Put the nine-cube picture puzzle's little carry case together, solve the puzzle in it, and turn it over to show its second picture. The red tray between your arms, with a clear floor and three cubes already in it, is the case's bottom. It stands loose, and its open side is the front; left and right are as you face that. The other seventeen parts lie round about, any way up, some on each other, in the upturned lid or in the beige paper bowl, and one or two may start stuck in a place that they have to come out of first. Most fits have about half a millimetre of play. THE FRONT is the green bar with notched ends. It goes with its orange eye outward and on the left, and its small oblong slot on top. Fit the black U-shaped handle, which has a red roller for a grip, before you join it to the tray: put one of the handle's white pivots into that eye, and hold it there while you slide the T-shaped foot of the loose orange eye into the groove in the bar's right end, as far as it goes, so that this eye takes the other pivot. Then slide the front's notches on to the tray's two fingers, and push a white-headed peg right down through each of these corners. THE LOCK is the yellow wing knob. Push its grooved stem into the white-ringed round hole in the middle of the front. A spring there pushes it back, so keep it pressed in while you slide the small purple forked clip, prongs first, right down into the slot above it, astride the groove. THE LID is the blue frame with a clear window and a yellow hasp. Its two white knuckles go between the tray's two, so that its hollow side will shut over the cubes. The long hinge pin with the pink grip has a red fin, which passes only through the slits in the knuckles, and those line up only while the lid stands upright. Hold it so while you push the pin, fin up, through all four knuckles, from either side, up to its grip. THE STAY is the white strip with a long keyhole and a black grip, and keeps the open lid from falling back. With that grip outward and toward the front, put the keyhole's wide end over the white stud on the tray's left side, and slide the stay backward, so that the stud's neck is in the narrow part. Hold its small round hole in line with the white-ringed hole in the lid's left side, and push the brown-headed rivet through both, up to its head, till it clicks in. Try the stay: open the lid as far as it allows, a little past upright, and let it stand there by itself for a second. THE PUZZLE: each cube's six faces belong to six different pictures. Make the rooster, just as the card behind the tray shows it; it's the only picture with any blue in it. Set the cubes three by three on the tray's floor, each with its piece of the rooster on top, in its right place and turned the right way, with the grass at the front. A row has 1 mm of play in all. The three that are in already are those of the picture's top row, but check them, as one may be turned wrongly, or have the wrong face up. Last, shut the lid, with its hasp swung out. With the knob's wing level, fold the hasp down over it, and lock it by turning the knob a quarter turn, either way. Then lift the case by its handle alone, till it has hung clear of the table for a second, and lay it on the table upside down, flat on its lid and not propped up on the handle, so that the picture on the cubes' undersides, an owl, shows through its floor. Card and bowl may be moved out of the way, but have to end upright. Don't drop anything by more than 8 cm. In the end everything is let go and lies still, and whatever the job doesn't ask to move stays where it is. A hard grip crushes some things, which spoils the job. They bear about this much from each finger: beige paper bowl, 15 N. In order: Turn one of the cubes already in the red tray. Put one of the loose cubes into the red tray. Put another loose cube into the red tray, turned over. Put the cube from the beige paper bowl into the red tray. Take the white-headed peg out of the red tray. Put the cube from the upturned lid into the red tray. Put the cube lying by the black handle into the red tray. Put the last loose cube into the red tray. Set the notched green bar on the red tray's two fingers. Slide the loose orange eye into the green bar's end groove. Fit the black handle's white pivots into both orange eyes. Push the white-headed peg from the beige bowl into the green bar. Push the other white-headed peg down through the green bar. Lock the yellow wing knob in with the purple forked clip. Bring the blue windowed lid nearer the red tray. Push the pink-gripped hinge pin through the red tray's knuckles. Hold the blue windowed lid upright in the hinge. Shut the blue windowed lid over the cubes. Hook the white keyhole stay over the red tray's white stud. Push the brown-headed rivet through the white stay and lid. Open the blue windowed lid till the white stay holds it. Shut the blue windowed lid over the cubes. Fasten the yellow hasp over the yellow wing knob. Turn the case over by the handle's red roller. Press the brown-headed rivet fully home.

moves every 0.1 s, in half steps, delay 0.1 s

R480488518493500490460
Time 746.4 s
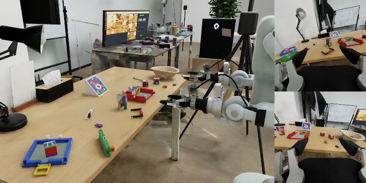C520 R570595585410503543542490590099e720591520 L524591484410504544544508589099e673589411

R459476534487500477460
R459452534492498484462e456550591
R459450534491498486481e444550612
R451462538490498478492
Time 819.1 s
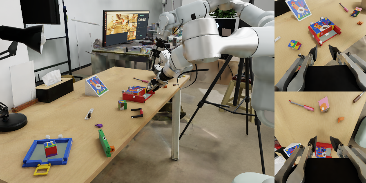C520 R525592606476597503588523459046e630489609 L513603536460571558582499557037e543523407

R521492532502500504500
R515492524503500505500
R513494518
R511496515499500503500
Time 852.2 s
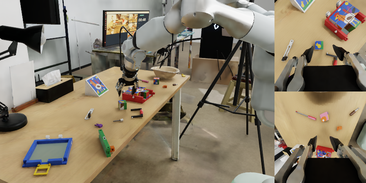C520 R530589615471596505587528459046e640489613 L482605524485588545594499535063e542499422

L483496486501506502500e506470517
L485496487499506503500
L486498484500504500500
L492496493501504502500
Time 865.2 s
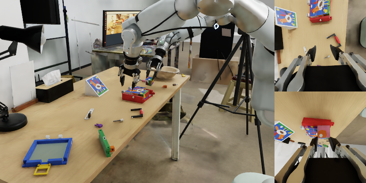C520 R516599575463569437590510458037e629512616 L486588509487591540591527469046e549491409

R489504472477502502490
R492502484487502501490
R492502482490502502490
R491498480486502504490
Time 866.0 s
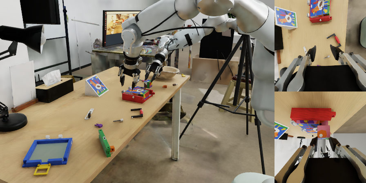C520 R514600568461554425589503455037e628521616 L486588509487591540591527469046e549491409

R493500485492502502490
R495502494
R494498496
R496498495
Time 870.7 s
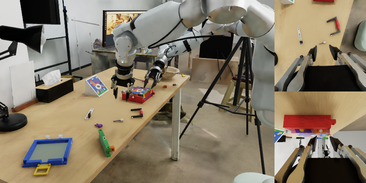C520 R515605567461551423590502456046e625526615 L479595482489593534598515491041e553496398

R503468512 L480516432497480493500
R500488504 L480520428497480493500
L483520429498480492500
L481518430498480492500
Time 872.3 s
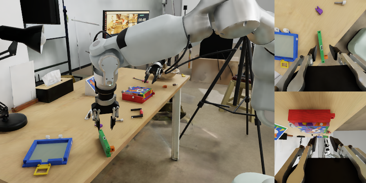C520 R515601568461550423590502455046e627524616 L466606439491597524595501532040e556503391

L498506481499494498500e497492508
L499506483e495490509
L493504481497496499500
L495504485
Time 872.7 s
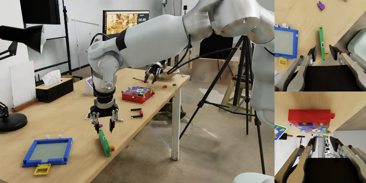C520 R515601568460550423590502455046e627524616 L466608436491597523594500534040e556502392

L498502490
L502502495
hold
hold
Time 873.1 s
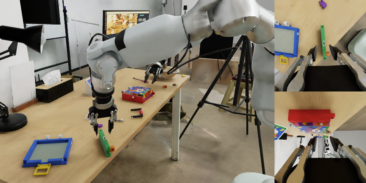C520 R515601568460550423589502455046e629523617 L466608435491597523594500535040e555503392

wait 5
R511492528508506498500 L499518503499498498500
R521484554514510498500 L502536508
R526476567518512501500 L500544513
R518486538511506499500 L499526512
R519484536511506499500 L498516510
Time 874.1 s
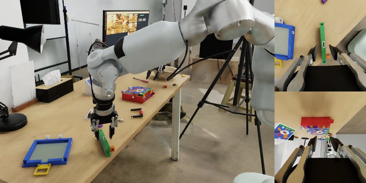C520 R518598579456557431586506449046e636518620 L466614435493597522593499536040e553504393

R523484549515508500500 L493514510
R527476564518512501500 L495518509
R518486540511508499500 L496510506
R519484536511506499500 L496502506501500502466
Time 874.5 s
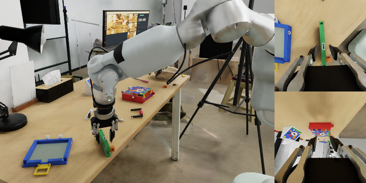C520 R523594590451564441582511444046e645513622 L466618436493597522593499536040e552506395

R523486551514508498500 L494496507501500502466
R526476565517512499500e553490509 L498498505503500501476e496486511
R517486541511508499500e536498507 L497498503503500501494e496486511
R514480535510506502500 L498482501498500501493
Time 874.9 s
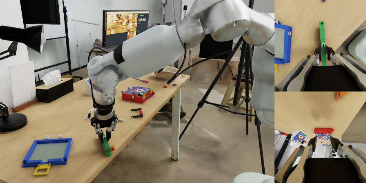C520 R528592601449570451578515440046e653510623 L466618437492597523593499536014e552504395

R521480550515508500500 L499466503500500500493
R526476565518512501500 L497454508
R516484539512506501500 L497470503
R507494510 L504460514501504502490
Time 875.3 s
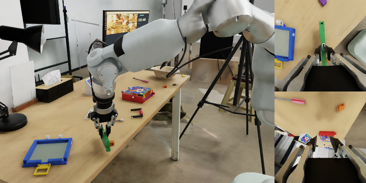C520 R532588612446575461574522437046e659508624 L466612437492597522593500536014e553501395

L514444525500508500490
L512430536501508502490
L513434542501510502490
L519438546502512499490
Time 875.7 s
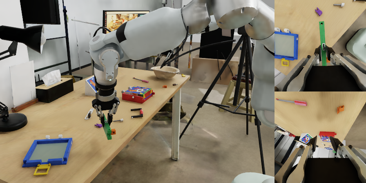C520 R532588611446575461575522437046e660508624 L468600443493597522595500530014e555496395

L519440546500512500490e507454521
L512458532500508500490e505460520
L517464536500508500490
L523466545500510500490
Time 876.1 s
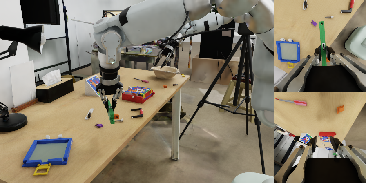C520 R532588611446575461575522437046e660508624 L472592450495598522597500524014e556490398

L526456561500512500490
L517468543502508499490
L519474546503508501490
L525474555502510499490e503462531
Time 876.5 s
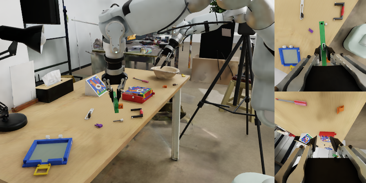C520 R532588611446575461575522437046e660508624 L476586459496598521598500518014e557485401

L530468570502514499490e504454542
L517478541499508503490
L518486540500506500490
L525484555500508500490
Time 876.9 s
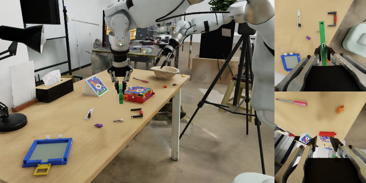C520 R532588611446575461575522437046e660508624 L481582470498598522599500511014e557480407

L532480569500512500490
L524488546502508499490e504468538
L522490547502508499490e506466541
L521492550498508501490
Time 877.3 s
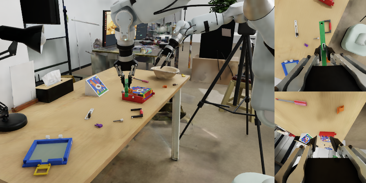C520 R532588611446575461575522437046e660508624 L486579482500598522600500504014e557476413

L528490566500510500490
L522494547502506499490
L521500545502506499490
L523502555500508500490e503476549
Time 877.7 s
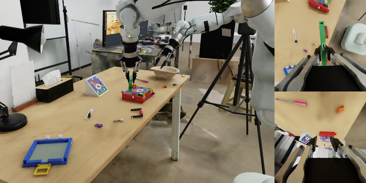C520 R532588611446575461575522437046e660508624 L491578493501598522600500498014e556473420

L532500569500512500490e503472560
L519500542501508502490
L517504543503506501490
L525508555502508499490e501486550
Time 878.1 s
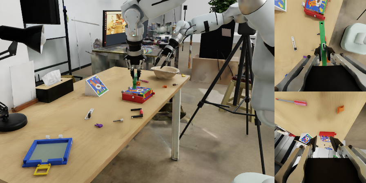C520 R532588611446575461575522437046e660508624 L496579504502598522600500491014e556471428

L534510568500510500490e502484563
L517508541500506500490
L517510541502506499490
L521514554502508499490
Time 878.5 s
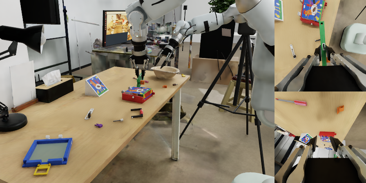C520 R532588611446575461575522437046e660508624 L501581515504598521599500485014e555470436

L529516568502510499490e499496560
L516512545500506500490e504492547
L512516541501506502490
L516522550503508501490
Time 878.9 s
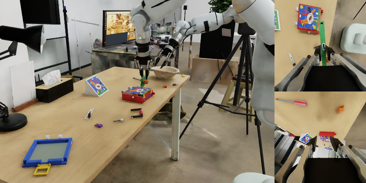C520 R532588611446575461575522437046e660508624 L506584526505598521598500478014e554471445

L527526563502510499490
L516518543
L512522541502506499490
L514532549503508501490
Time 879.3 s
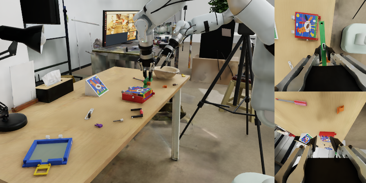C520 R532588611446575461575522437046e660508624 L511589536507597521596499472014e552474452

L522540558503510501490
L516526539502506499490e487526524
L511532533502506499490e482532519
L511544539502508499490
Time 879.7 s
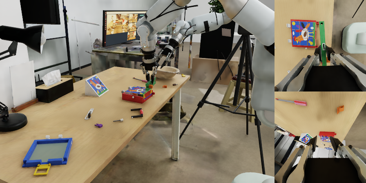C520 R532588611446575461575522437046e660508624 L516596545508597521594500466014e550479459

L517554543502510499490
L511536533502506499490
L501530522501504502490e485534511
L501530522501504502490e483536506
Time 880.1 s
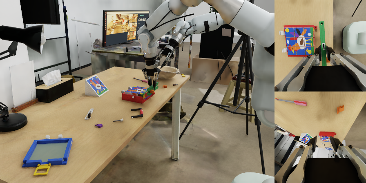C520 R532588611446575461575522437046e660508624 L518605552509597520591500459014e547486463

L507530521503502497490
L503524516502502499490
L500518513
L502516510500502500490
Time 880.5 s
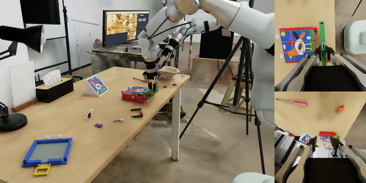C520 R532588611446575461575522437046e660508624 L520611555510597521591499458014e545492465

L500512509e491518500
L500512509502502499490e491520495
L502510510
L502512508
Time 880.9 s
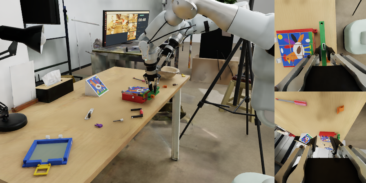C520 R532588611446575461575522437046e660508624 L521613556511597521590499456014e543495465

L501508506501502502490
L500502504
Le498502496
Le498504496
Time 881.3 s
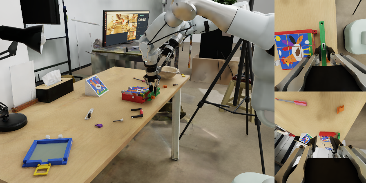C520 R532588611446575461575522437046e660508624 L521614557510597521589501455014e543496466

hold
hold
hold
hold
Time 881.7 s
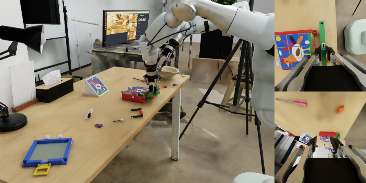C520 R532588611446575461575522437046e660508624 L521614557511597521589500455014e543497465

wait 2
L495508498
L494514496
L496514495
L496512495
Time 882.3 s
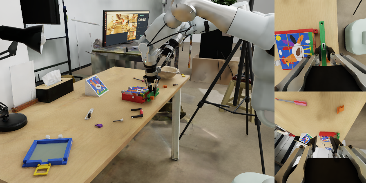C520 R532588611446575461575522437046e660508624 L520616557511597521589500455014e543498465

L493512494
L495514494e491520489
L497514495e491522489
L503512501
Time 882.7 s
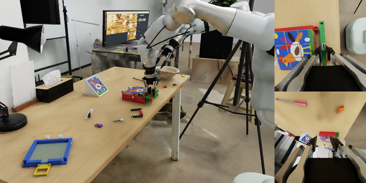C520 R532588611446575461575522437046e660508624 L519618556510597521589501455014e542500465

L503508501
hold
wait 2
R508512498498516496492
R519526498497532493492
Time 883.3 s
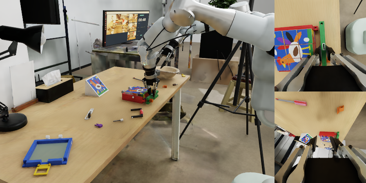C520 R532589612445575464572521434044e662509624 L519619556510597521589500455014e541501464

R529532491495538494494
R530530488493536494500
R529530487494536496500
R526530490495536498500
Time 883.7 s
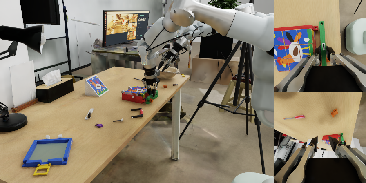C520 R537595612439576479550516415039e670511625 L519619556510597521589500455014e541501464

R530532484493536499500
R529530487493536499500
R529532487493536499500
R528530489492536502500
